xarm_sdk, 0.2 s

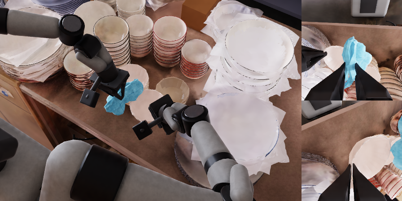R 385 -102 149, 16 40 -90, 36 83 43, 3. L 356 24 208, 1 -30 -96, -1 96 -30, 17. Camera -39 -335 1066, 43 27 -86, 53 -85 0
right.set_servo_cartesian([385.2, -101.8, 148.6, 154.5, -0.3, 157.0])
right.set_gripper_position(30)
left.set_servo_cartesian([356.2, 24.5, 208.3, -162.8, 0.1, -179.3])
left.set_gripper_position(159)

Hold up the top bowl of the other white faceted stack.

right.set_servo_cartesian([369.9, -98.7, 144.8, 154.0, 0.0, 163.3])
right.set_gripper_position(0)
left.set_servo_cartesian([362.5, -9.4, 202.9, -160.6, -0.4, -180.4])
left.set_gripper_position(0)
